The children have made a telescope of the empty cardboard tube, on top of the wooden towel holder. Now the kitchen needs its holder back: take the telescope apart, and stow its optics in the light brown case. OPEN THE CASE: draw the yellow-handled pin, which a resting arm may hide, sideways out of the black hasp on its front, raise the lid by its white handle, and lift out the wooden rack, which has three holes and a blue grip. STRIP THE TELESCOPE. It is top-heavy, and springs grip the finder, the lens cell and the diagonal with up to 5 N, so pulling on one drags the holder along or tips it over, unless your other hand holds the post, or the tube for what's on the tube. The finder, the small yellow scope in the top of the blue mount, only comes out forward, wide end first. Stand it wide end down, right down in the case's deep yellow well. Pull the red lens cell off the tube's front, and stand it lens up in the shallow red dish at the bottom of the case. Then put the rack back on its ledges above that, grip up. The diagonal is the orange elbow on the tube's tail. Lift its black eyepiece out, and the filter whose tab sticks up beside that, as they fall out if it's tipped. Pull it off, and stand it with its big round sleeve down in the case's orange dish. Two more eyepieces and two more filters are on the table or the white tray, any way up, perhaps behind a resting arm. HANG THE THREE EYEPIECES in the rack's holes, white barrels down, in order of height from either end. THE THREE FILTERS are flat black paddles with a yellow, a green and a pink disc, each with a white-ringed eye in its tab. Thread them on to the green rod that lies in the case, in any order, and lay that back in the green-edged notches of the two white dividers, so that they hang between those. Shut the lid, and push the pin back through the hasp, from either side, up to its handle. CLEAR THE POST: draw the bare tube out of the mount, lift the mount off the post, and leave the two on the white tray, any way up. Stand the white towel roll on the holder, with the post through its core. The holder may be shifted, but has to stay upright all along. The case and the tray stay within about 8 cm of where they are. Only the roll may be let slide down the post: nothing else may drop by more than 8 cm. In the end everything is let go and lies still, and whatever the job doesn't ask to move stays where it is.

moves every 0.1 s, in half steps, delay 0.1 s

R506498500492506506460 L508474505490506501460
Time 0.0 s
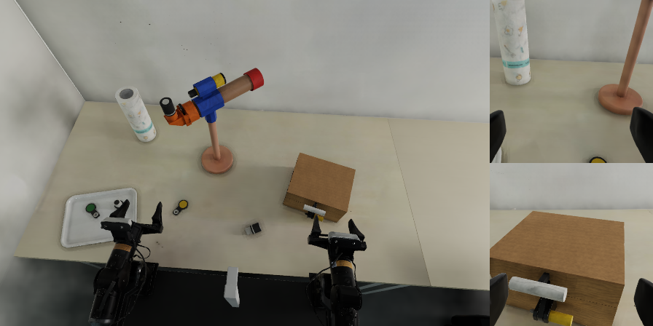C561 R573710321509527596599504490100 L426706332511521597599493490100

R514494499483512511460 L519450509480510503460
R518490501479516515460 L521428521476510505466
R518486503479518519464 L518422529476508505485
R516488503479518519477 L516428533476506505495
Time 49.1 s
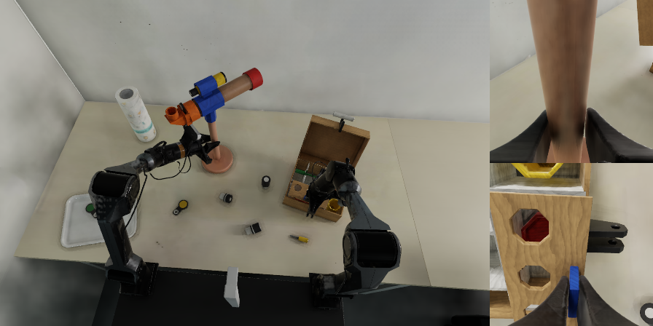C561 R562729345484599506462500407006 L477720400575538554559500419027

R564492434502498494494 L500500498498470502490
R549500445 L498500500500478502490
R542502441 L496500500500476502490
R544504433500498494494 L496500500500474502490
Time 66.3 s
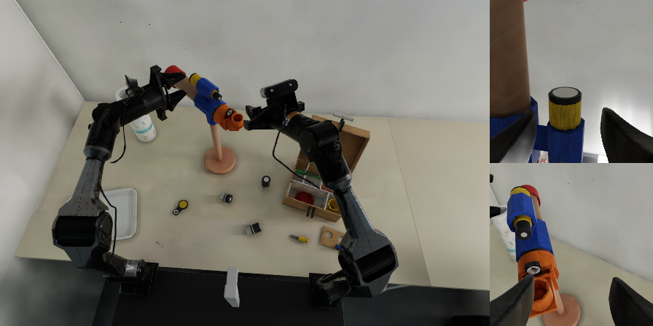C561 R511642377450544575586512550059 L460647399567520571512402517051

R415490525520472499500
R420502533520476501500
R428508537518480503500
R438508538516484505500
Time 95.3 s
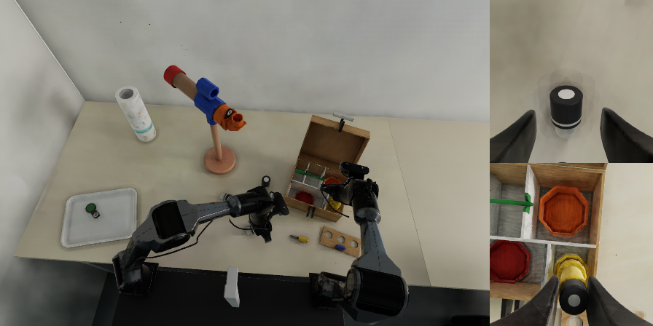C561 R586719345512594533595500468021 L516741326502600500533499406051

hold
hold
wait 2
L498520500500502502500
L494536502
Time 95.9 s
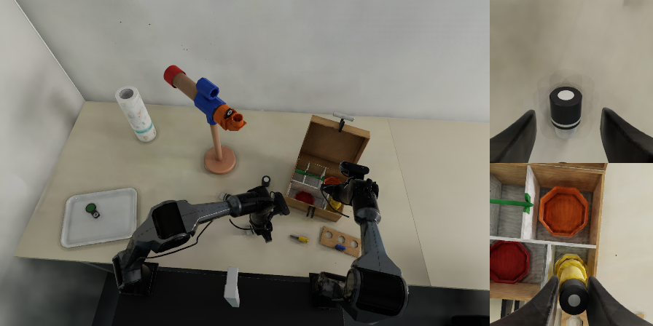C561 R586719345512593534595500468021 L516740326502600500533500406051

L494536502
L496538502
L500534504
L500532504
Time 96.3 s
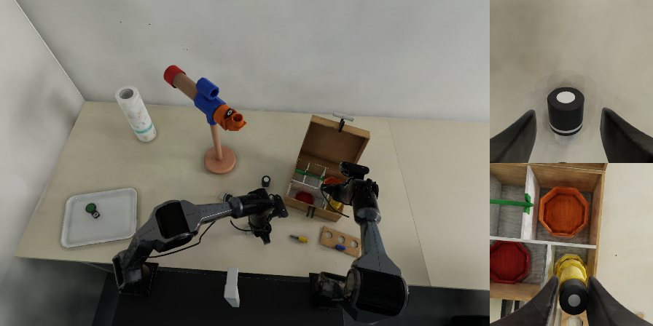C561 R586719345512593534595500468021 L515745326500600500532500405051

L500528504
L500524504
L500522504
L500524504
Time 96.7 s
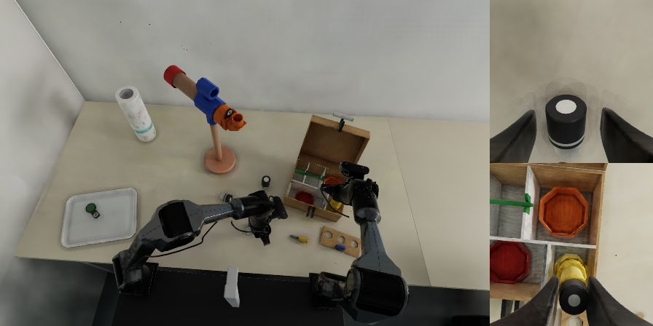C561 R586719345512593534595500468021 L515749326500600500532500405051

L500524504
L498522502
L498514502
L498510502
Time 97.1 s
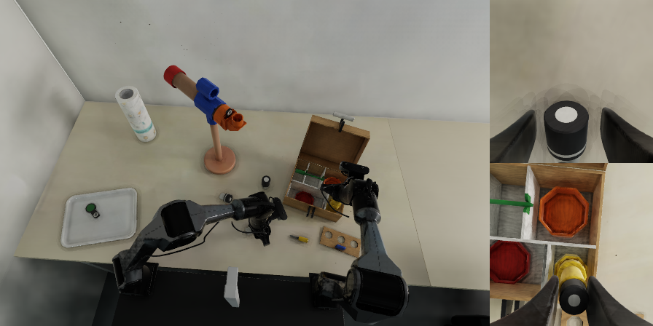C561 R586719345512593534595500468021 L515751326500600500532500405051

L500508504502500498492
L500506502502500498492
L498506502502500498495
L498506502
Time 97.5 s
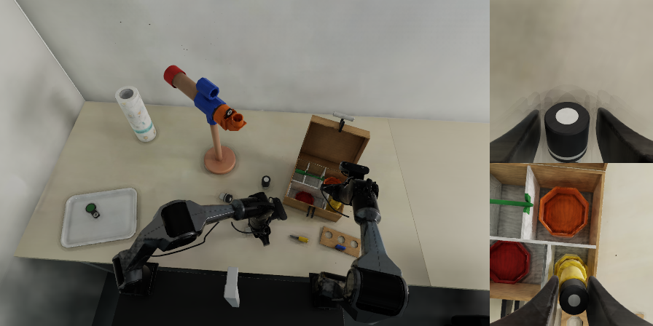C561 R586719345512593534595500468021 L515752326500600500532500405044

L500504502
hold
hold
hold
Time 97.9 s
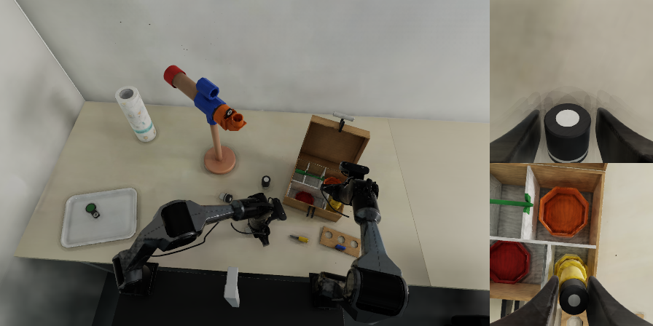C561 R586719345512593534595500468021 L515752326501600501531500405043

hold
hold
L500500500500500500460
L500500500500500500460
L500498500500500500468
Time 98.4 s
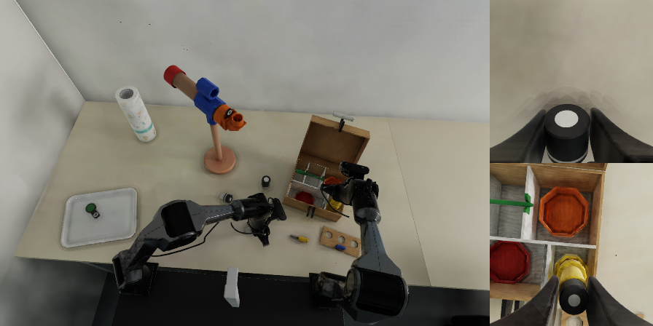C561 R586719345512593534595500468021 L515753326501600501531500405033

L500498500500500500468
L500500500500500500468
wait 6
L500498500
hold
R500518500 L502468504
R500534500 L502440508502498498490
R500548498 L516434533511494487490
R500554498 L528440558521490481490
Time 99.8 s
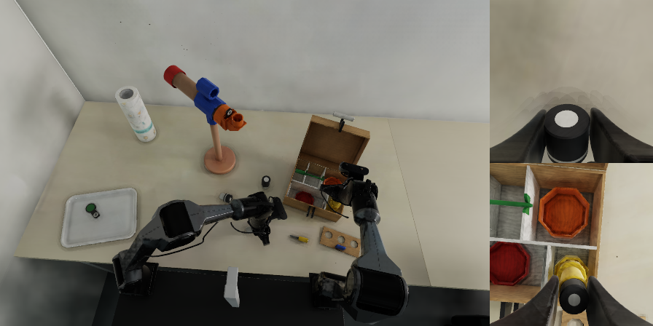C561 R586721345512593535595500468021 L516749327502600502531501405033

R500546498 L528460560521488481490
R500544498 L534466568525486476490
R500546496 L541464574528486470490
R500540496 L538466564524488472490
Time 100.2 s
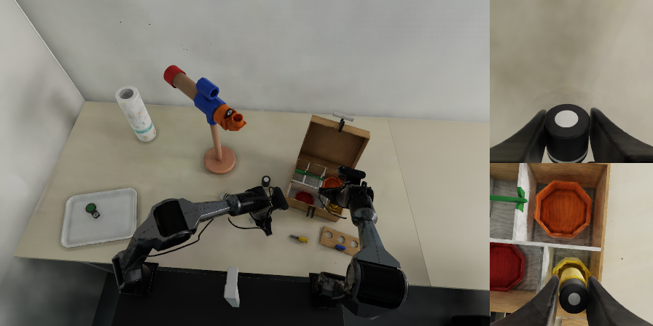C561 R586727345512593535595500468021 L519744336510599513536509407033

R500528496 L538462566524490470490
R500518496 L538460568524490468490
R498514494 L532464558520490473490
R498512494 L536456560520492471490
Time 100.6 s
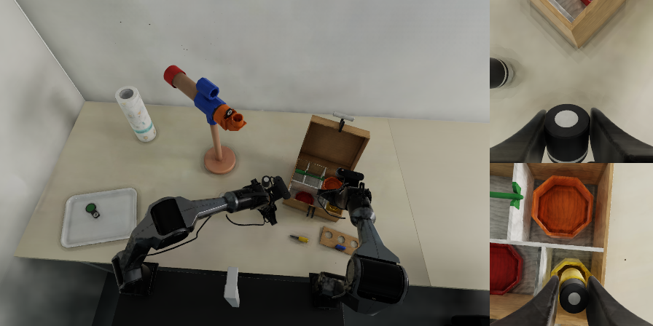C561 R586730345512593535595500468021 L525740346524593527543515411033

R498512494 L538450562522492467490
R500512494 L533452552518494471490
R500510494496498500514 L536446556520496467490
R500508494496498500513 L540442558522496463490
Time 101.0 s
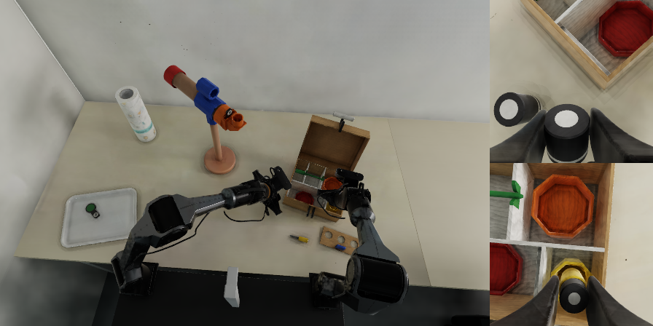C561 R586730345512593535595500468022 L530735355536585538548518414033

R500504496498498500510 L535448550518498467490
R500504496 L534452558518498465490
L532458568518500465490
L530464564516500467490
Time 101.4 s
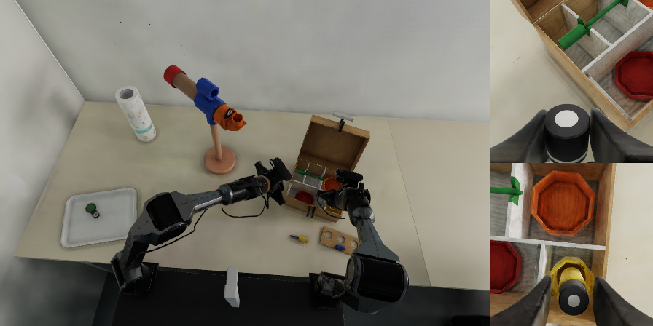C561 R586731345512593534595499469032 L535728364549574547552519416033

R498480498 L523480573514502469490
R498462496 L519490579514502469490
R498444494 L520490589516502467490
R498452496 L516488565510502473490
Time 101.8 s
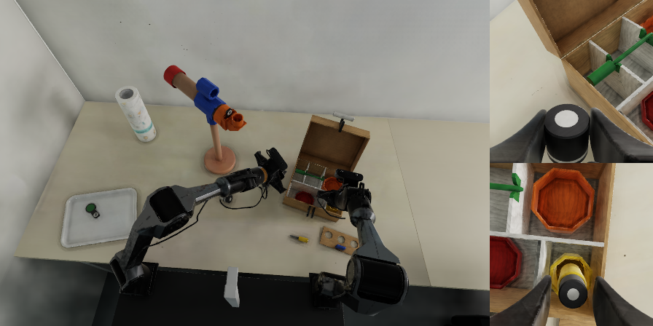C561 R586729344512594533595499470032 L537728376560562551554517417033

R493456512508498498500 L508486564512502473490
R488456529516496495500 L502488570516500473490
R483450541522494495500 L499488584518500469490
R488456537520496495500 L496488570514500475490
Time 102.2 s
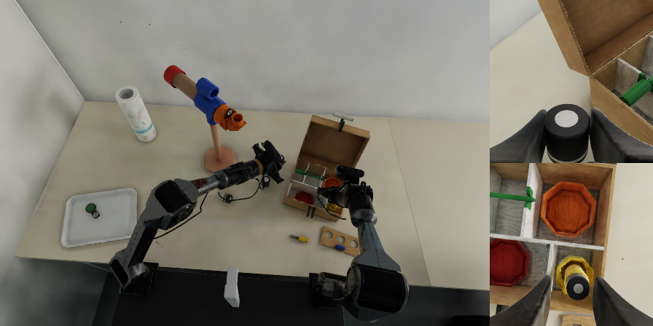C561 R584723346512592536596499472032 L537729387567551554555516418033

R483458545524492495524 L488490569512502471490
R473460554528488494524 L482492569514506467490
R468458560532486494511 L482492571516508465490
R456454565536484496500 L476502558510514465490
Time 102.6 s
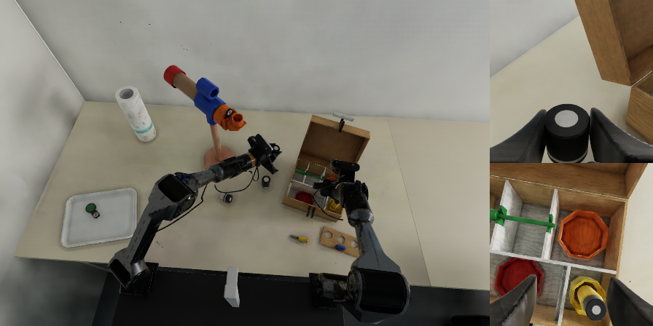C561 R581719352512588547597499477055 L534732399574538556556514418033

R448450565538482498500 L474510540502520466490
R453456553532484500500 L481508521498522470490
R447456547530482502500 L490522505497520476490
R441456546532480504500 L496532496495518482490
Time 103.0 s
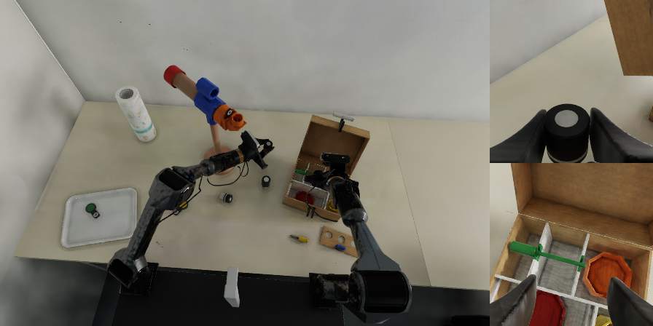C561 R573714361507578562599501487055 L528737406583526550550507414033

R442458540530482504500 L501532490493516486490
R436456536528482506500 L504524494495510490490
R432454532528480506500 L506514500500506492490
R436456528526482506500 L504504506502502492490
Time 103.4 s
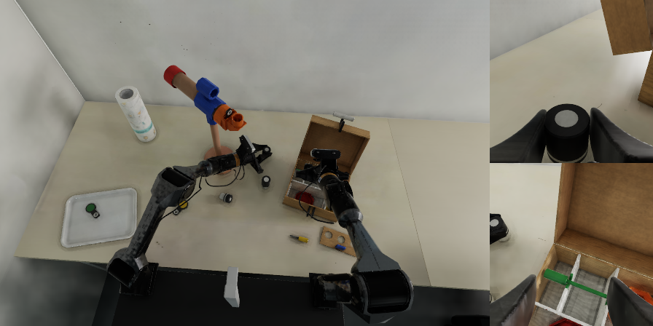C561 R563708368498568573600504499055 L528745403587524543544501410033

R433454526529482508500 L504494506502500492490
R427452523529480508500 L502490506502500494490
R431454518527480508500 L502490506
R429452512527480508500 L502492506
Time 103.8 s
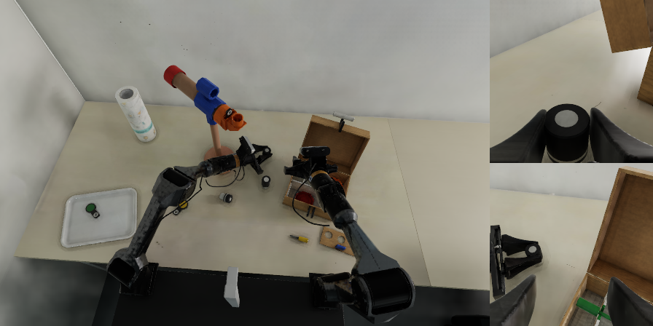C561 R552702372487556582599507511055 L528745403588523542543501410033

R426452509527480510500 L502492506
R430454506525480510500 L502490506
R430448506527480510500 L500492506
R430444506529480512500 L500492504
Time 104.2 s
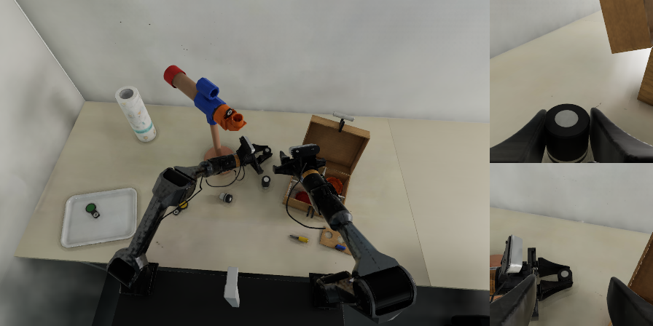C561 R540695373475544586597509524055 L528745404588522542543501409033

R438450508527482510500 L500492504
R438444508529480510500 L500494502
R436438510533478510500 L500496502
R448446507527482508500
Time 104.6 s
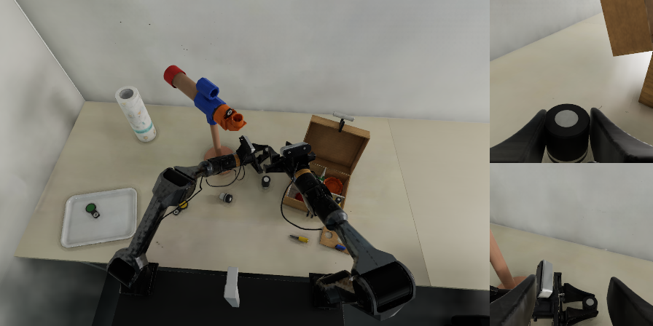C561 R530688375463530588593509536055 L528745404588521542543500410033

R446438507531480510500
R440430508535476512500
R452440507529480508500
R448438499529478510500
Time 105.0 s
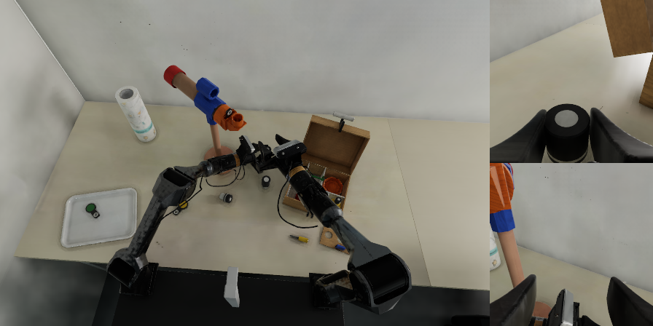C561 R521681376453514587588506547055 L528745404588521542543500410033

R446440495529476510500
R454448495523478509500
R457452491521478509500
R461458488519480509500
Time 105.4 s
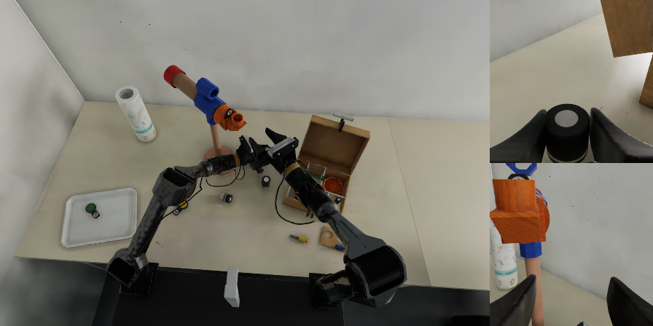C561 R514675376442502582582502558055 L528745404588521542543500410033

R463462488517480509500
R467464490514484507500
R473468492512486507500
R479472491510488505500
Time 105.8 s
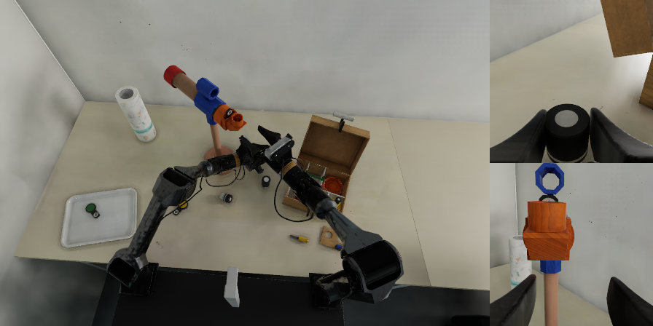C561 R509671374435494576576500565055 L528745404588521542543500410033

R481474491510490505500
R481476491508490505500
R481476491508490505500
R481476491508490505500
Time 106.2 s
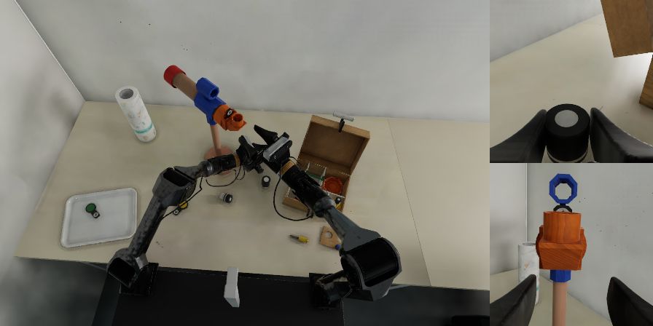C561 R506669373431490572572498569055 L528745404588521542543500410033

R486478493506492506500
R492480495504494504500
R496482496504496504500
R496484498
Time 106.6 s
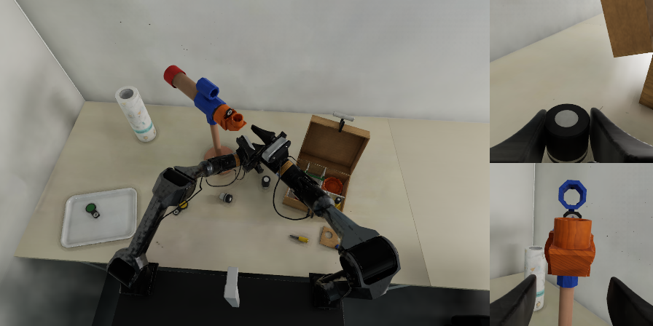C561 R505668372429488569570498571055 L528745404588521542543500410033

R496484498
R496486500
R498488500
R500492500
